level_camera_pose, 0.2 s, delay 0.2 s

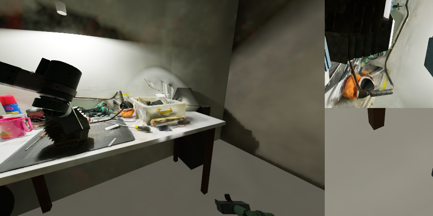R 406 774 568, 2 67 74, 100 -1 -2, 86. L -382 122 435, -57 26 78, -34 -94 6, 73. Base. Camera 301, 0 23 97, 100 0 0
R602693392502567574600499498086 L405530359443526578466406506073 B500500500

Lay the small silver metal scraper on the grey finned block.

L405531359442528577465407507073
